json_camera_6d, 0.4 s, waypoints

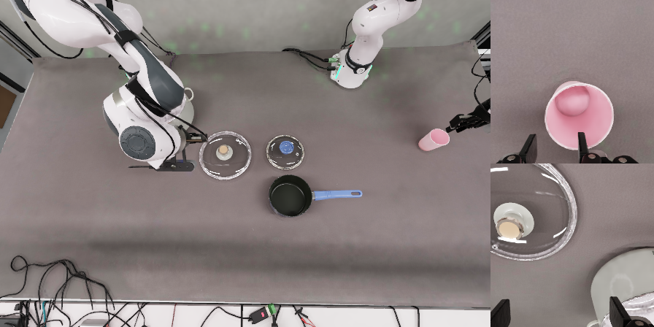R -199 -93 783, 5 -15 99, -100 1 5, 87. L 833 -136 872, -5 33 94, -100 -1 -5, 40. Camera 935, -4 -34 -94
{"right": {"position": [-0.199, -0.093, 0.783], "rotation": [0.013, 0.989, 0.150, -0.999, 0.006, 0.047], "gripper": 0.087}, "left": {"position": [0.833, -0.136, 0.872], "rotation": [0.005, 0.943, -0.332, -0.999, -0.012, -0.048], "gripper": 0.040}}

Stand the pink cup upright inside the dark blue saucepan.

{"right": {"position": [-0.199, -0.093, 0.783], "rotation": [0.013, 0.989, 0.150, -0.999, 0.005, 0.048], "gripper": 0.087}, "left": {"position": [0.840, -0.123, 0.868], "rotation": [-0.006, 0.942, -0.336, -0.998, -0.028, -0.062], "gripper": 0.040}}
